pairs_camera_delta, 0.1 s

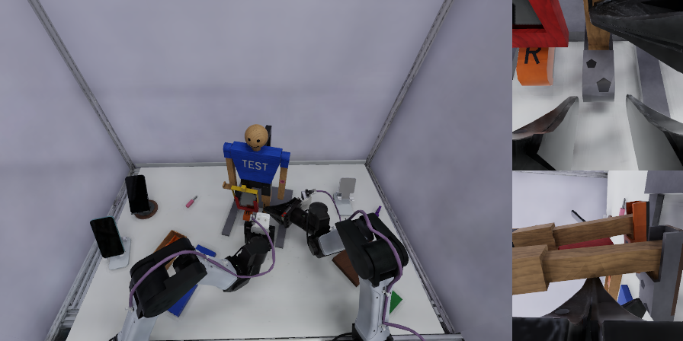R 46 138 860, -73 -42 53, 13 68 72, 0. L 25 212 863, 21 -55 80, 98 14 -16, 45. Camera 836, 0 -69 -72

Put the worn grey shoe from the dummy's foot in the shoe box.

R: rotation rx=-0.1 ry=+0.0 rz=+0.0 | L: position x=+0 y=-4 z=+11 rotation rx=-0.1 ry=+0.5 rz=+1.5 grip=+1
